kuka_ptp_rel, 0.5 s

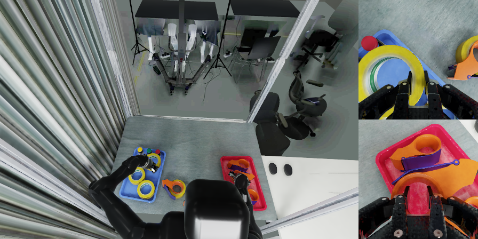R joints -8 -16 6 -112 80 38 87, 403 -309 133, 52 -17 -84, -42 -90 -7, 32. L joints -62 49 -85 -83 -19 -18 -41, 438 241 118, 25 -35 -90, -79 -61 2, 23. Camera -67 69 1284, 62 3 -78, 6 -100 2

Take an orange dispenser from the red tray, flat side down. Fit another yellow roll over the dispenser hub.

R: PTP_REL {A1 -7.84, A2 -7.05, A3 -3.35, A4 3.80, A5 -40.07, A6 -4.91, A7 6.90}
R: GRIP(72.4)
L: PTP_REL {A1 -6.58, A2 5.66, A3 3.53, A4 -15.57, A5 9.54, A6 5.17, A7 -10.37}
L: GRIP(0.0)
